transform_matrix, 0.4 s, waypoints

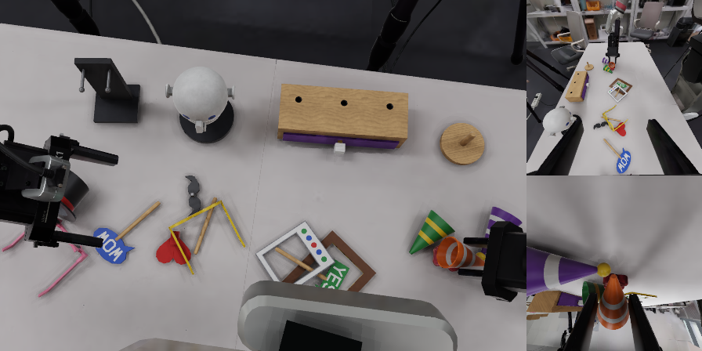R 255 -316 46, 8 58 -81, -99 14 0, 40. L 230 224 304, 2 -85 -52, -100 -2 -1, 88. Camera 129 11 934, 24 3 -97, 13 -99 0
right matrix: -0.114 -0.991 0.077 0.255 -0.801 0.137 0.582 -0.316 -0.588 0.004 -0.809 0.046; gripper: 0.040
left matrix: -0.003 -1.000 0.021 0.230 -0.521 -0.017 -0.854 0.224 0.854 -0.014 -0.521 0.304; gripper: 0.088

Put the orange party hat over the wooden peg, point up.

right matrix: 0.049 -0.992 0.116 0.259 -0.832 0.023 0.554 -0.322 -0.552 -0.124 -0.824 0.093; gripper: 0.037
